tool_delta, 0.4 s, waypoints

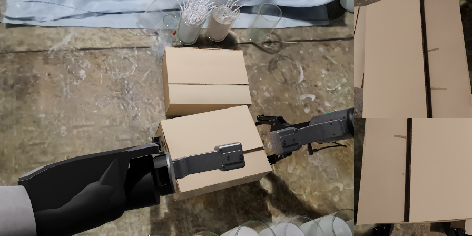R 325 753 317, -51 85 13, -26 -30 92, 70. L 103 751 252, 20 89 41, 26 35 -90, 70. Camera 859, 16 89 43, 99 -17 0

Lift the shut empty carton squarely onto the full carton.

R517502479495499508500 L509476485497504509499
